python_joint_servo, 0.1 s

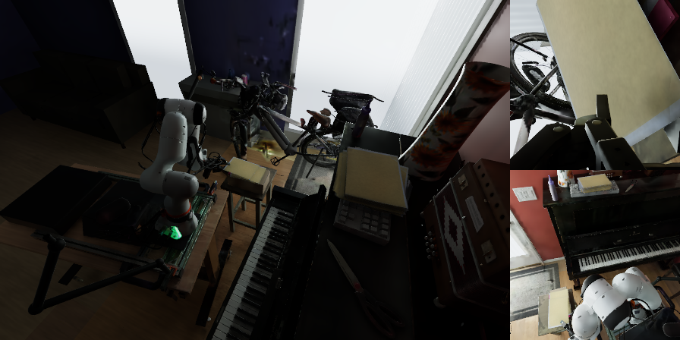R joints 92 38 11 -132 -106 114 77, 520 -59 12, 47 -75 -47, -25 40 -88, 40. Camera -556 -518 1102, 69 17 -70, 23 -97 0
arm.servo_j([1.610, 0.665, 0.188, -2.304, -1.859, 1.983, 1.336])
arm.gripper.move(0.040)

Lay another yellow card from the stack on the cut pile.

arm.servo_j([1.683, 0.699, 0.180, -2.301, -1.841, 1.801, 1.381])
arm.gripper.move(0.012)
